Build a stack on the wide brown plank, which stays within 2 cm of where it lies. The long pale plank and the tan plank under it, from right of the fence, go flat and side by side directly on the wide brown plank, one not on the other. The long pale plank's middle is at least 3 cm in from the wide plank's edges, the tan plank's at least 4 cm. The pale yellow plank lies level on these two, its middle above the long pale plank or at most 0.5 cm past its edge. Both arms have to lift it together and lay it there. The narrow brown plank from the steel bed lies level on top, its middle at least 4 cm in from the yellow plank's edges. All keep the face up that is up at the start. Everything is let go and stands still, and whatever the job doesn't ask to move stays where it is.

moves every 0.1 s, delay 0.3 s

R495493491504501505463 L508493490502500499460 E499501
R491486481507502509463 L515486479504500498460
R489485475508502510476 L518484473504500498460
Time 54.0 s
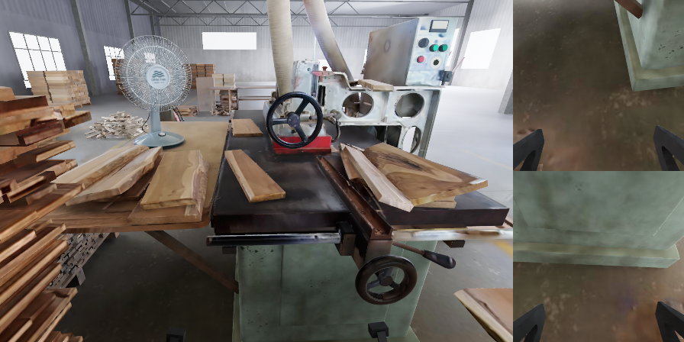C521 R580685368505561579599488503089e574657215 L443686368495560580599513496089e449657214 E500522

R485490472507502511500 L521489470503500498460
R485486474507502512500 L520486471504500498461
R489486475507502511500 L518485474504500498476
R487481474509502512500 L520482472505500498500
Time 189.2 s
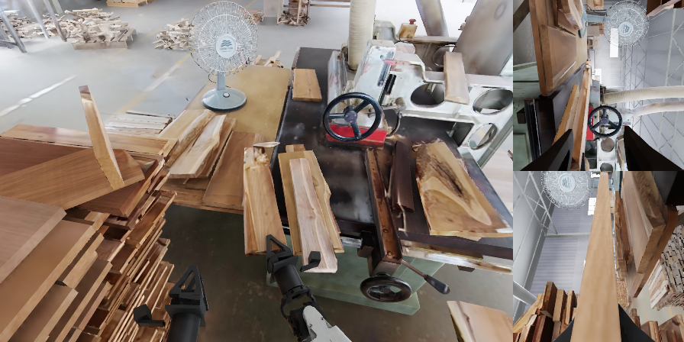C542 R508652349466496594494600502020e574652200 L467642319502501600501400501041e450646157 E484542

R481499522501503500490e493503530
R479495521502502500490
R480497525503504498490
R477502532501506498490e482500538
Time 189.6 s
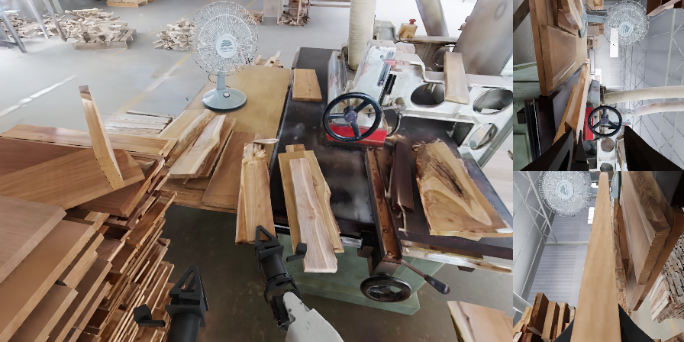C542 R501654359471496596495600503020e568654212 L467642319502501600501400501041e450646157 E484542

R482498522501504500490e494500532
R480494522503502499490
R481496526504503498490
R478502532501505498490
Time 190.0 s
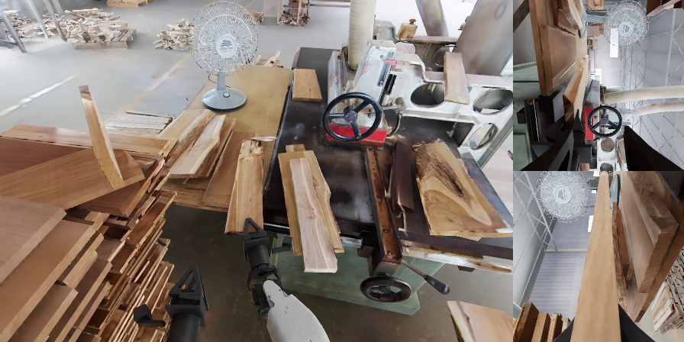C542 R493656368477496597495600503020e563655222 L467642319502501600501400501041e450646157 E484542

R481497522501504499490e490496531
R479494522502503499490e493495534
R477495526504502498490
R481501533502504498490
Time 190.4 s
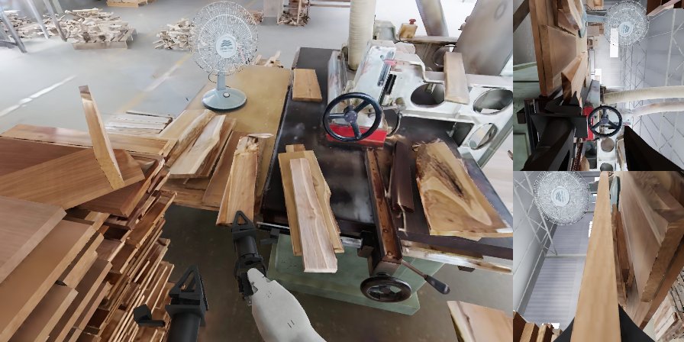C542 R486659376483496598495600503020e557653233 L467642319502501600501400501041e450646157 E484542

R478502531501505499490
R472502528502503499490e478486539
R473501523503501499490e485487537
R475504524502500498490
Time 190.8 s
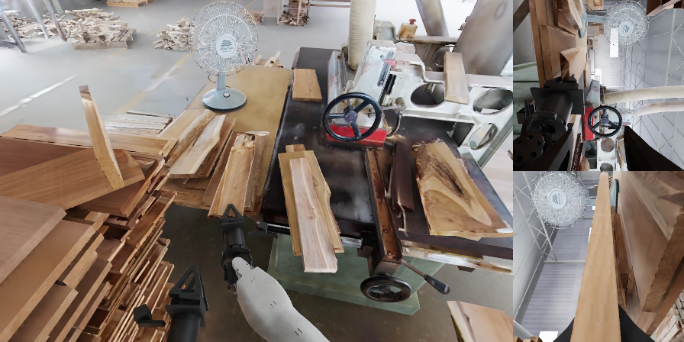C542 R482662386488496599497600503020e551651244 L467642319502501600501400501041e450646157 E484542

R481506525503501498490
R485508521
R484509514e490487525
R485507509e495489523
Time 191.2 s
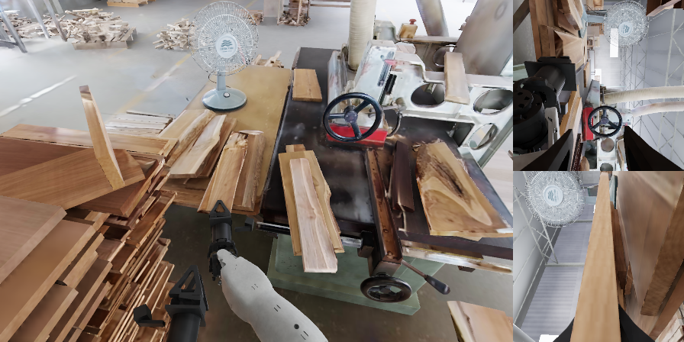C542 R472668395489496599496600504020e543646256 L467642319502501600501400501041e450646157 E484542

R490506510502498497490
R499504509
R500504505500500498490
R499506502
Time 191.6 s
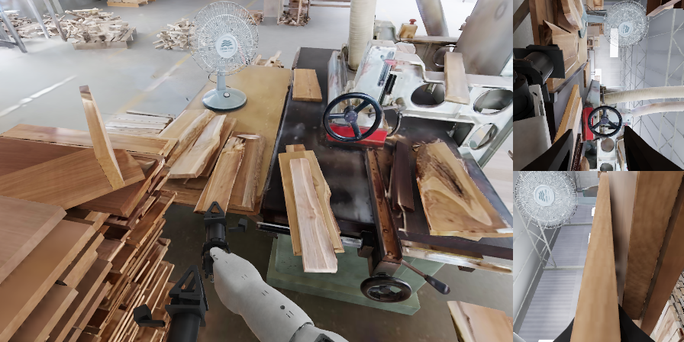C542 R467674397488496599496600503020e539642262 L467642319502501600501400501041e450646157 E484542

R497505501e503496509
R497506501e505497510
R499508503498499498490
R503510503
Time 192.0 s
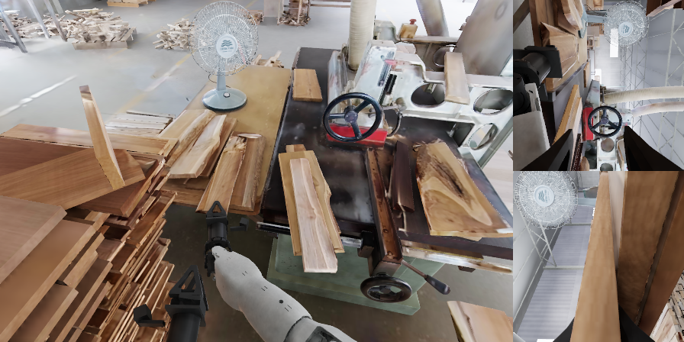C542 R468675398490495599496600505020e538641264 L467642319502501600501400501041e450646157 E484542

R501511501497500499490
R501511501497500499490
R503511501497500499490e503498504
R503510500497500498490e505499504
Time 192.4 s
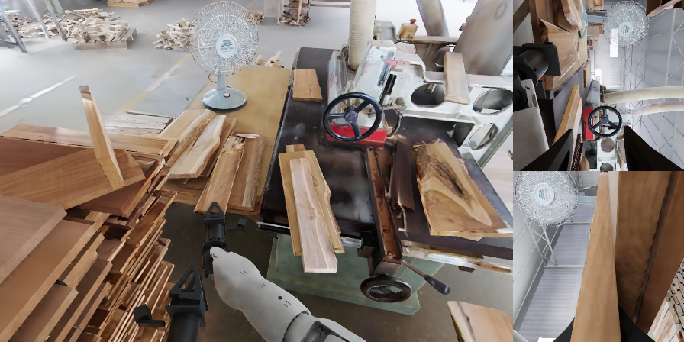C542 R466675398489495599496600505020e539640266 L467642319502501600501400501041e450646157 E484542

R502510500497500498490
R503510500497500498490
R503510500497500498490
R502509499497500498490
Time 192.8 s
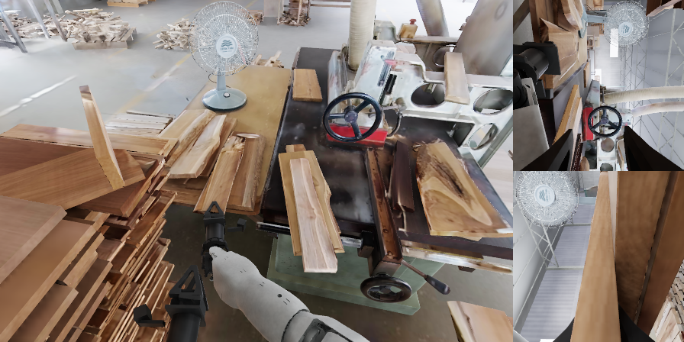C542 R466675398489495599495600505020e539640267 L467642319502501600501400501041e450646157 E484542

R501507500
R502506500
R502504500
R501503499
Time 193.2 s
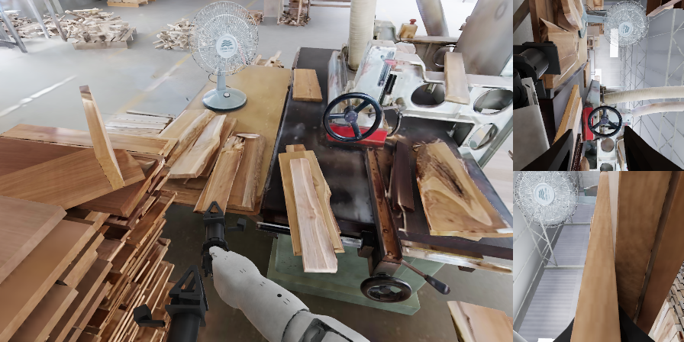C542 R466675398489495599497600505020e539640267 L467642319502501600501400501041e450646157 E484542

R501503499
R501503499
R501502500
R501502500
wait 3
R501501500499500500533
R501500500500500501533
R501499500500500500529
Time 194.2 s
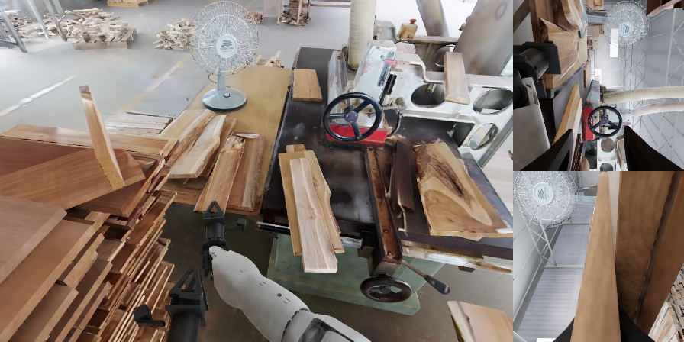C542 R466676399489496599497600504022e539640267 L467642319502501600501400501041e450646157 E484542

R498495499502499500509
R498495499
R499496499
R499497499
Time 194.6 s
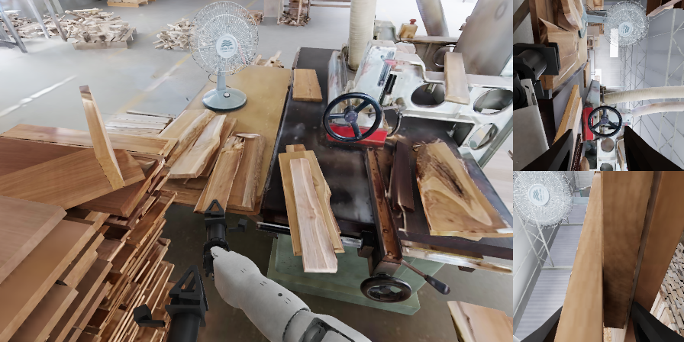C542 R467678399489497599497600502051e539640267 L467642319502501600501400501041e450646157 E484542

R499498487
R499498474
R500502467
R501507469
R502505477
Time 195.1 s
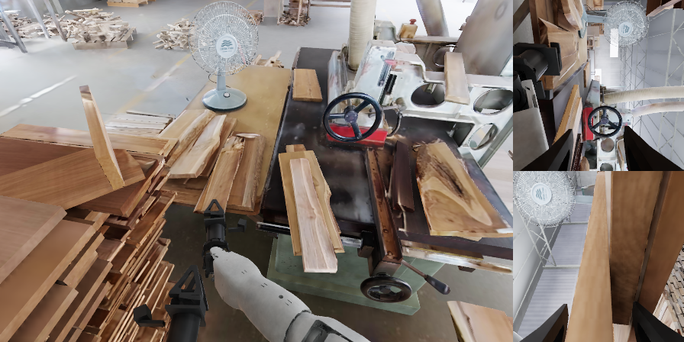C542 R466675395488495599496600504051e541642264 L467642319502501600501400501041e450646157 E484542

R503501489
R501497491
R500496492
R500497490e508502497
